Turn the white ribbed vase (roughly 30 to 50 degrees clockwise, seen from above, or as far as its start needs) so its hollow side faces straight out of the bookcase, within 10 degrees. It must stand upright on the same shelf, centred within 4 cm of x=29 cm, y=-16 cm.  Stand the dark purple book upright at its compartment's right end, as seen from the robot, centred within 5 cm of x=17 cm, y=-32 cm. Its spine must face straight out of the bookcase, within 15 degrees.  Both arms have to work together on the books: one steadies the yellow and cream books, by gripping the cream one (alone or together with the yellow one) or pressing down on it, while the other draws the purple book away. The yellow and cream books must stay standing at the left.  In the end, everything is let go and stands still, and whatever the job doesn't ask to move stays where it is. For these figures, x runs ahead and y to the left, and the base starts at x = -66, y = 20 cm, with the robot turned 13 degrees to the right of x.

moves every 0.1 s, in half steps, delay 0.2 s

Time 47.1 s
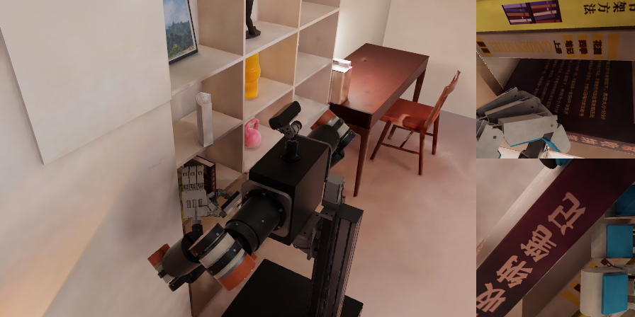C534 R466828652424465554559496581018e586812689 L462805621502567574440441554145e445799500 E500535

R507498512
R502498503
hold
hold
R505500511
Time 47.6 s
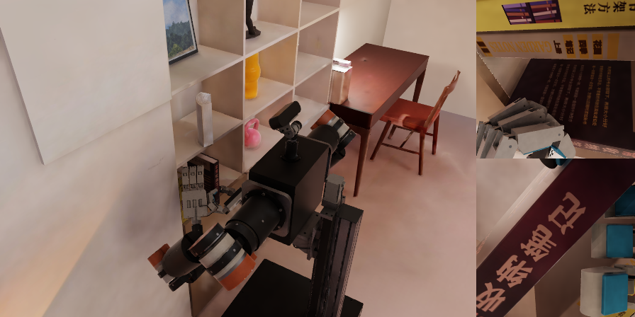C534 R468828656424465554559496580018e590811695 L462805621502567574440441554145e445799500 E500535

R509500523
R518498545 L500498500
R527498563500498500500
R532500574 L500490500
R533502581 L500484500
R532502579 L501478497
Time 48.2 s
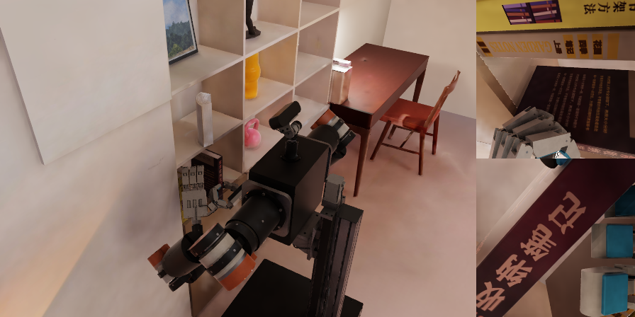C534 R473828666423465554558496581018e595808703 L462805621502567574440441554145e445799500 E500535

R533500581502498499500 L504474495
R534500578 L512478481
R533500583e544460541 L519484470
R529500574e538466531 L526492458
R528500568 L531496448
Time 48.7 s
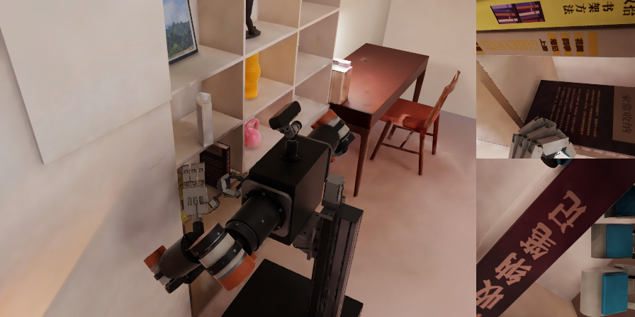C534 R482828687422465552557496582017e606796719 L464799619502567574440441554145e442799496 E500535

R523502563 L529496444
R519502557 L529494444
R514500545 L526496446
R510502536e518500498 L522496449
R507506519e513514490 L516498462
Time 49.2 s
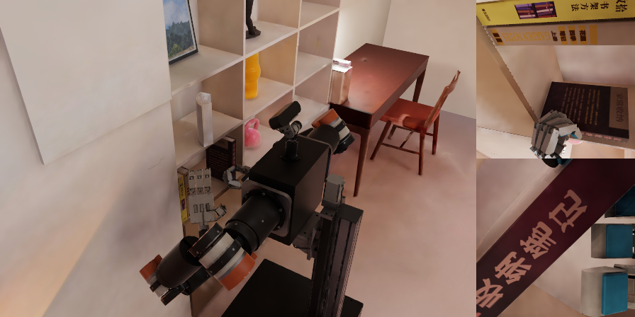C534 R488828703422465552557496582017e613786727 L472798605502567574440441554145e440801486 E500535

R503508505 L509500476
R501508502 L504498488
R500510500
R500508500
R500506500 Le492492510
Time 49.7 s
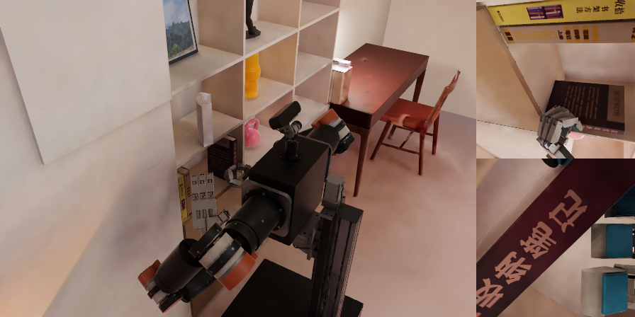C534 R489830707422465552557496582017e615787726 L475798597502567574440442554145e439801480 E500535

R500504500e504512491 Le492492510
Re505512492
hold
hold
hold
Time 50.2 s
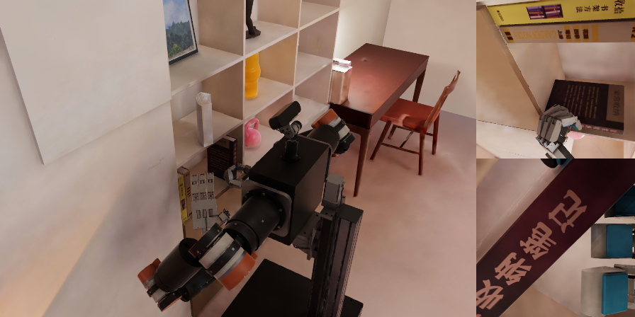C534 R489830707423464552557496582017e615789725 L475798597502567574440441554145e439800480 E500535

hold
hold
hold
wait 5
R502502499499498498540
R502502499499498498540
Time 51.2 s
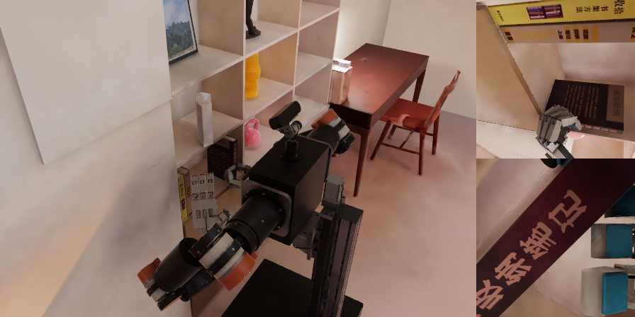C534 R489830707423464552557496582017e615788725 L475798597502567574440441554145e438800481 E500535

R501500502500500500533
R500500500500500500521
R500500500500500500508
hold
hold
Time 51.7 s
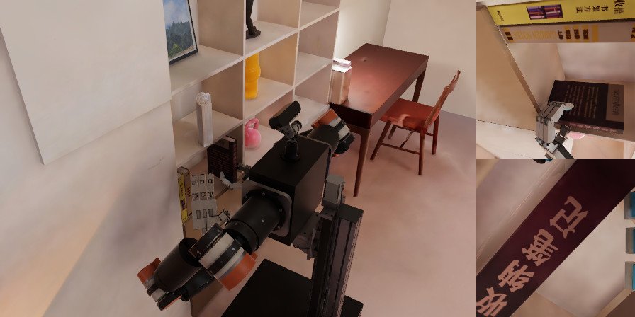C534 R490831707422465552557496582069e615788725 L475798597502567574440441554145e438800481 E500535

hold
R501500502
R502498503
R505494504
R507490503
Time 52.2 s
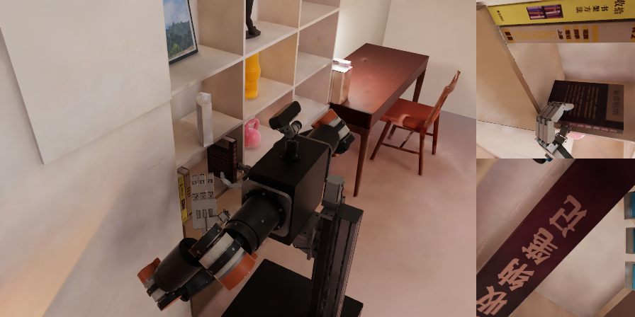C534 R490831707422465552557496582069e616788725 L475798597502567574440441554145e438800481 E500535

R512488497
R518486491
R531492481e534510486
R540498473e542514481
R544508465
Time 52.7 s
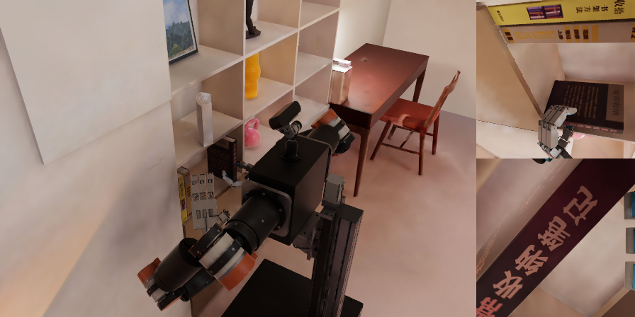C534 R493828706422465552557496582069e619787725 L475798597502567574440441554145e438800481 E500535

R545514463
R535514469
R526512477
R514506489e517514482
R503502498e507512489
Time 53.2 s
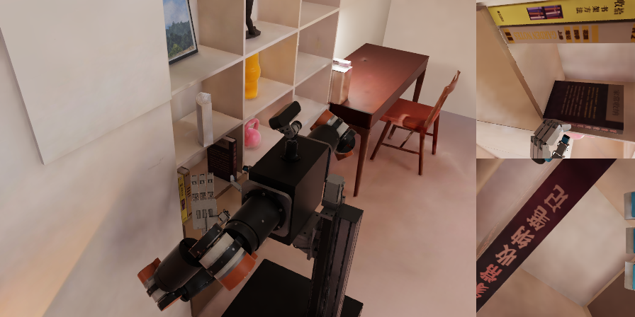C534 R503830698422465552557496582069e629789721 L475798597502567574440441554145e438800481 E500535

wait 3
B497496497
B495492494
B492488491
B490484490
B489483489
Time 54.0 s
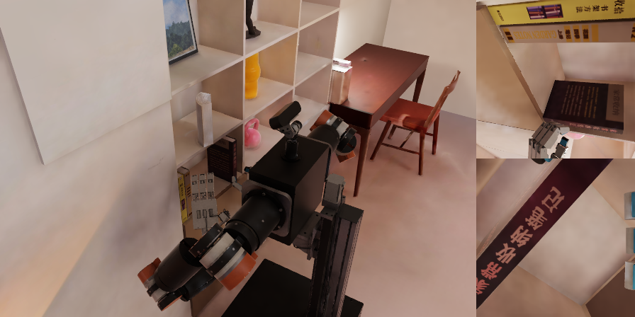C534 R505830697422465552557496582069e632791719 L476798597502567574440441554145e439800481 E500535

B488482488
B488483488
B488483488
B488483488
B488482488
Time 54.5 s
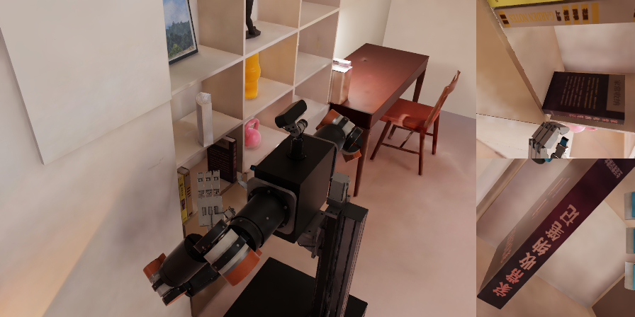C534 R514830701423465554559496581069e640791720 L482798602504567574441441556145e442800486 E500535

B488482488
B488482488
B488482488
B489483488
B489483488
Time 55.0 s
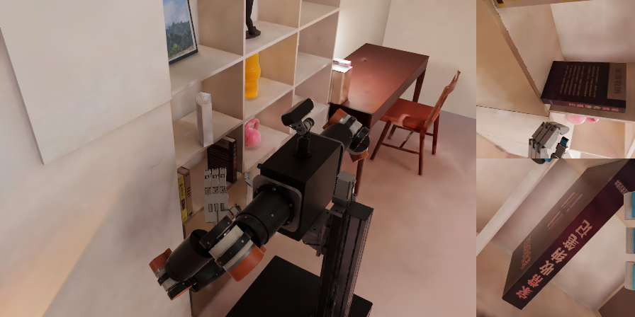C534 R523830705425465556561496579069e650791720 L489798606506567574443441557145e446800492 E500535

B489483488
B488483488
B488482488
B488482488
B488482488
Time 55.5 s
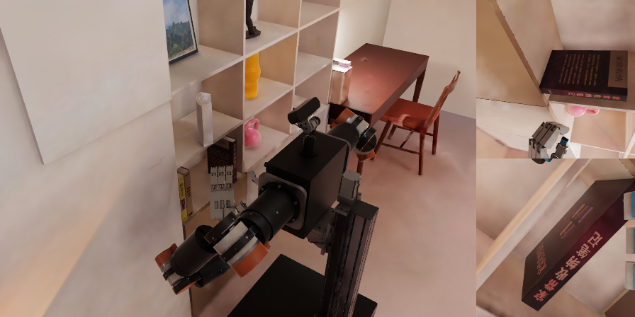C534 R532830708426465558563496578069e660791721 L495798611507567574444441559145e450800497 E500535

B488482487
B489482487
B489482487
B489483488
B488483488
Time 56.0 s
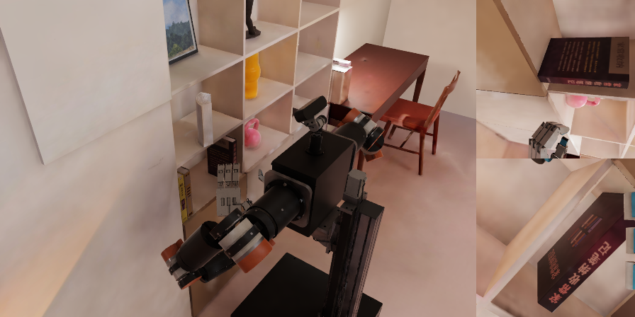C534 R542830711428465560565496576069e670791721 L502798615509567574446441560145e454800503 E500535

B488483488
B488482488
B488482488
B489482488
B489482488
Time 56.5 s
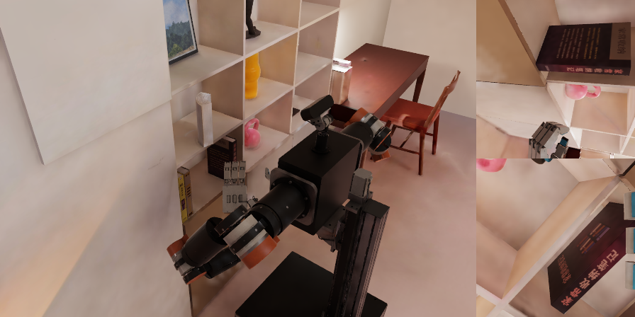C534 R551830714429465562567496574070e679791720 L509798619511567573447441561145e458800508 E500535

B489482488
B488483488
B488483488
B488483487
B488482488
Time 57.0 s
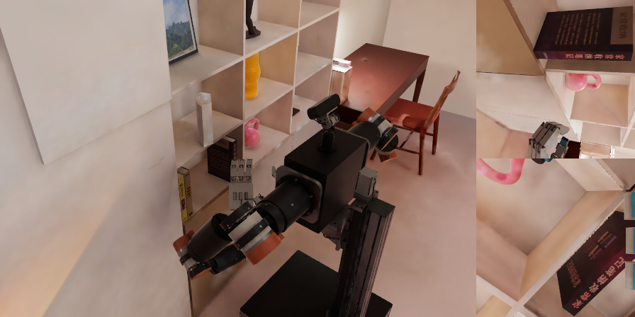C534 R561830717431465563569496573070e689791720 L517798623513567573449441563145e463800514 E500535

B489482488
B489482488
B489482488
B489482488
B488482488
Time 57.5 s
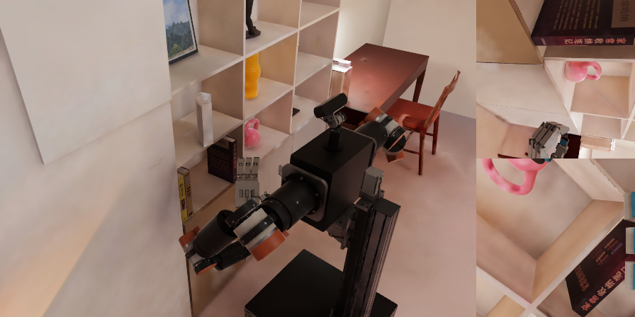C534 R571830720433465565571496571070e699791719 L524798627515567573450441564145e467800519 E500535

B488482487
B488483488
B488483488
B489483488
B489482488
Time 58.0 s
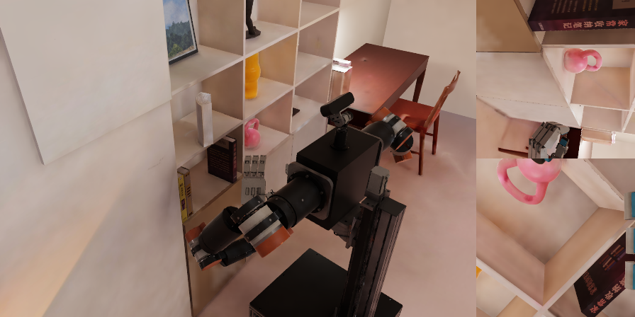C534 R581830722434465567572496569070e709791718 L531798630517567572452441565145e472800524 E500535

B489482488
B489482488
B488482488
B488482488
B488482488
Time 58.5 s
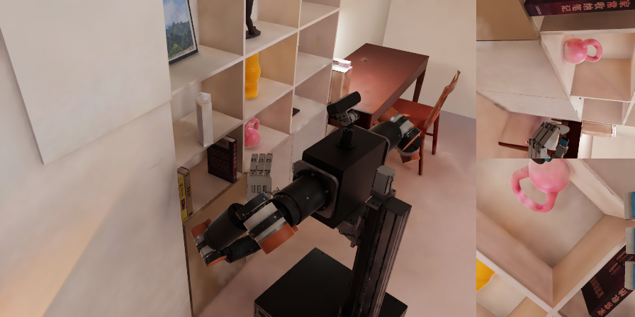C534 R591830724436465569574496567070e719791717 L539798634519567572454441567145e477800529 E500535

B489482487
B489482487
B489483488
B489483488
B489483488
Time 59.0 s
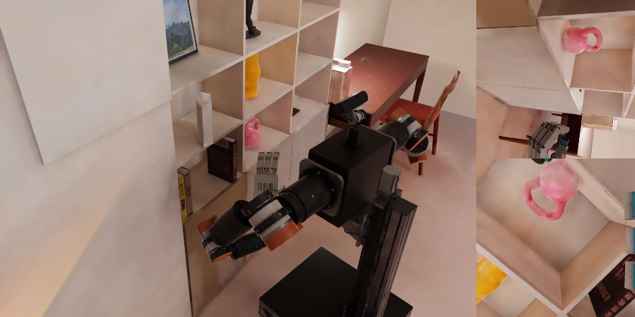C534 R600830726438465570576496565070e728791715 L546798637521567571456441568145e481800534 E500535

B489482488
B489482488
B488482488
B488482488
B488482488
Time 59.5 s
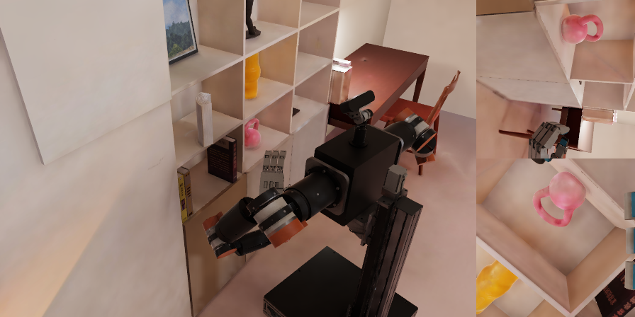C534 R610830728440465572577496563070e738791714 L554798640523567571457441569145e486800538 E500535

B489482487
B489482488
B489482488
B489482488
B489483488
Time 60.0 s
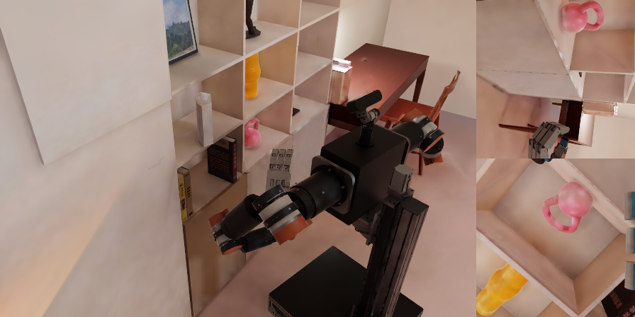C534 R620830729442465573579496561070e747791711 L562798643524567570459441570145e491800543 E500535

B489483487
B489483488
B488482488
B491486491
B494490494
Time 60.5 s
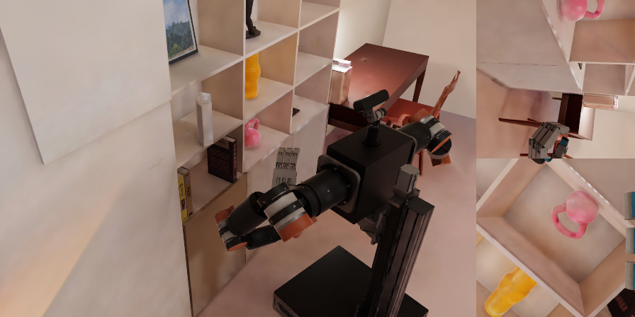C534 R630830730444465575581496559070e756791709 L569798645526567570461441571145e496800547 E500535

B497494496
hold
hold
hold
hold
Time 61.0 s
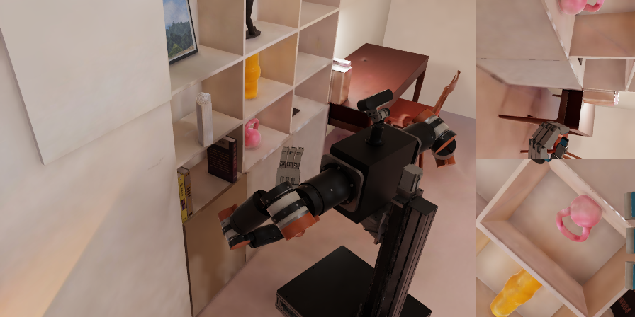C534 R635830730444465576581496558070e761791708 L573798646527567569462441572145e499800550 E500535

L492490507501496498460
L484480513504494498460
L471462523509490495496
L460446532513484493489
L445432538516478492500
L434420542519476492500
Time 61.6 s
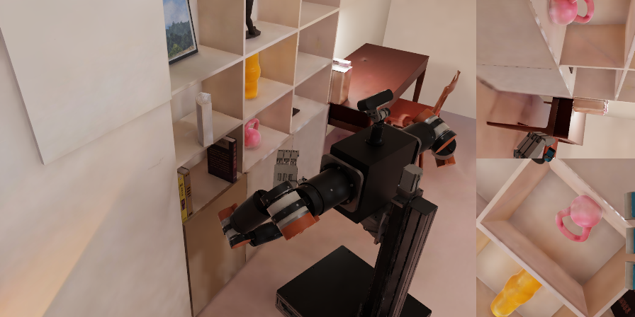C534 R635830730444465576581496558070e761791708 L568791650524563574455439566091e500800551 E500535

L432414538520476491500e506488531
L428414533520474488500
L426414526520474488500
L424416522518474486500
L422416515520474485500
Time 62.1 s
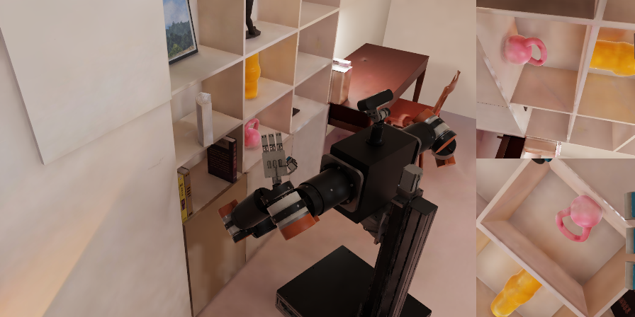C534 R635830730445465576581496558070e761791708 L547767661507544589435435538087e503798558 E500535

L419418510521472483500
L416420503519472482500
L414422496519474482500e507478533
L412426489519472479500e506476535
L411428483520472478500
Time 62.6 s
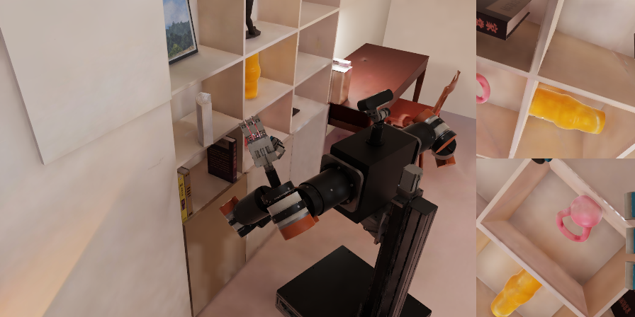C534 R635830730445465576581496558070e761791708 L526746663490529595420441509087e506796565 E500535

L409434474520472475500
L405440468520470472500
L405448463520472468500
L405454456522472466500
L407464460519474466500
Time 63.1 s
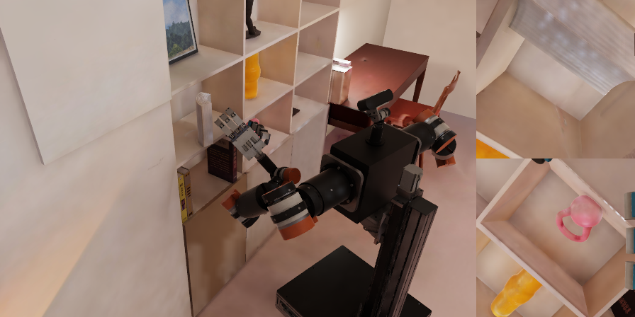C534 R635830730445465576581496558070e761791708 L500728656468516593410464476087e510791574 E500535

L410474465516480467500
L420482485513494474500e482466516
L428488507509506479500e467466507
L443490524504512488500
L458492533502518497500
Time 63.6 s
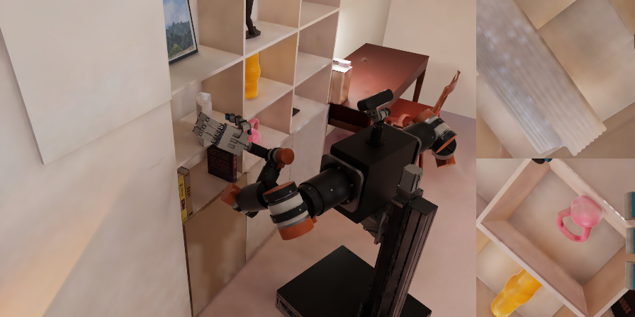C534 R635830730445465576581496558070e761791708 L476721649459514590409497459088e511784581 E500535

L472496526500514500500
L482498516500510500500
L491500508
hold
hold
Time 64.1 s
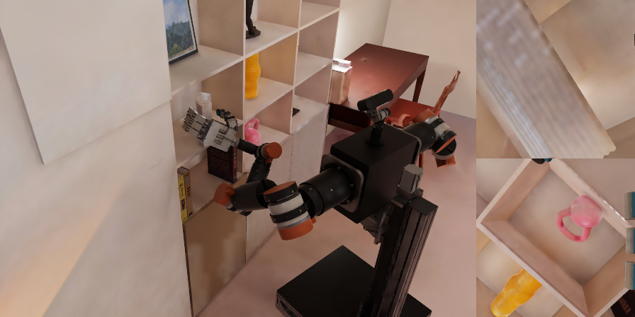C534 R635830730445465576581496558070e761791708 L467720656471514595404500471088e505781579 E500535

hold
L502500504500496500500
L504502508500494500500
L505504519500494500500
L502504530500492500500
L493504535
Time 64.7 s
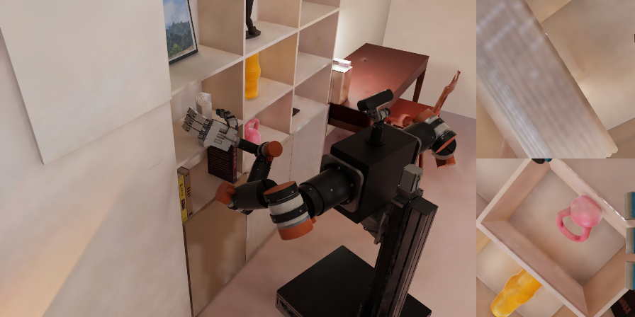C534 R635830730445465576581496558070e761791708 L467720657468514594405500468088e506780581 E500535

L486506537
L484504530
L483504525
L485504522
L485504519
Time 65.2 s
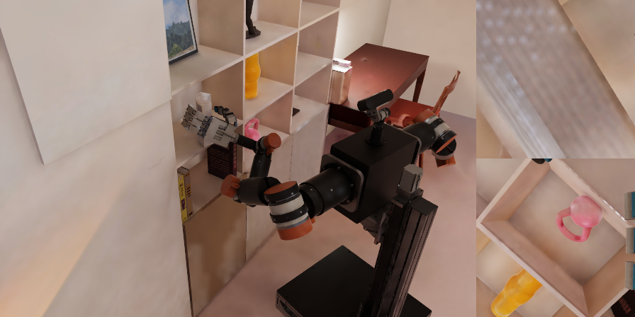C534 R635830730445465576581496558070e761791708 L464722666465513593406500465088e512775587 E500535

L490502513
L494500508
L496500505
hold
hold
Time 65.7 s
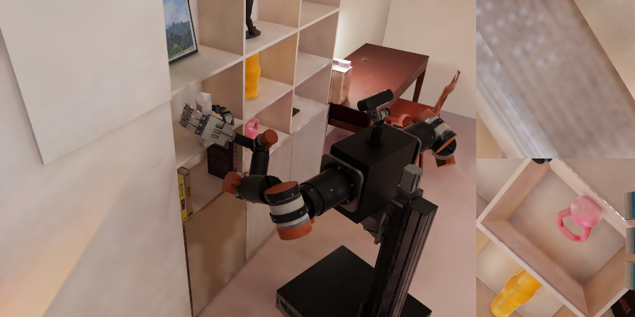C534 R635830730445465576581496558070e761791708 L462722670465514593406500465088e513773589 E500535

hold
L500500500500500500460
L500500500500500500460
L500500500500500500496
L500500500500500500489
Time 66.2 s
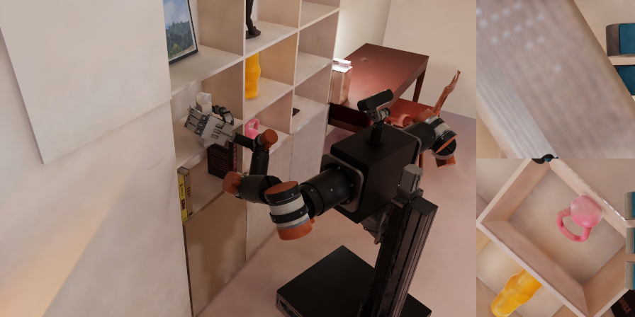C534 R635830730445465576581496558070e761791708 L462722670465514593406500465046e513772589 E500535

hold
hold
hold
hold
hold
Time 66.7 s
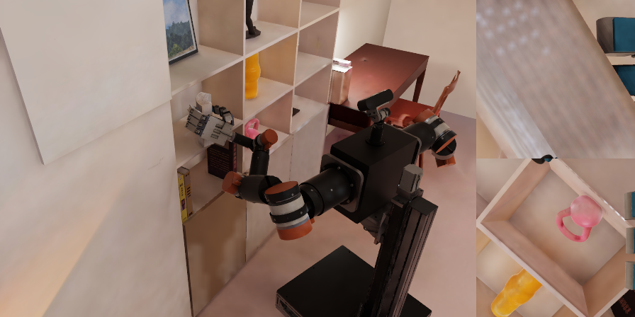C534 R635830730445465576581496558070e761791708 L461722670465514593406500465039e513772589 E500535

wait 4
L500498500
L500496500
L500490500
L500486500
L500490500
L501492498
L501496498
hold
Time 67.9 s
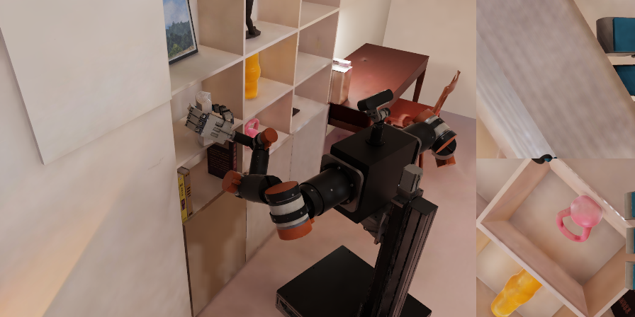C534 R635830730445465576581496558070e761791708 L461720670465514593406500465039e513772589 E500535

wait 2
L493498505500504500500
L488498509500510500500
L474500513500518500500
L464502520500524500500
L459500523500526500500
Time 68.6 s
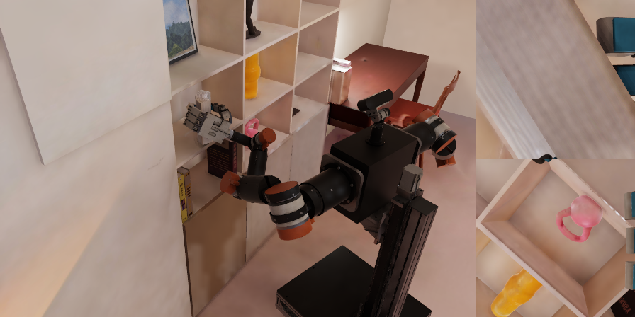C534 R635830730445465576581496558070e761791708 L459720672474514595404500473039e509772587 E500535

L457500525500528500500
L456500524500528500500e464506471
L456500524500528500500e469504475
L456502524500528500500
L456500524499528502500
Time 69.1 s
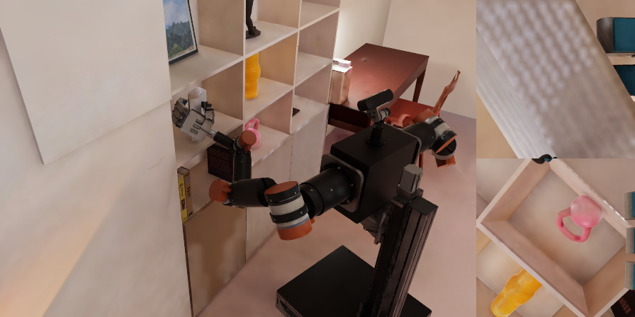C534 R635830730445465576581496558070e762791708 L448720680501514599400501501039e498772579 E500535

L457498525499528502500
L456500524500528500500
L462500519500522500500e495484503
L470502515497516500500e504488511
L485506509498510499500
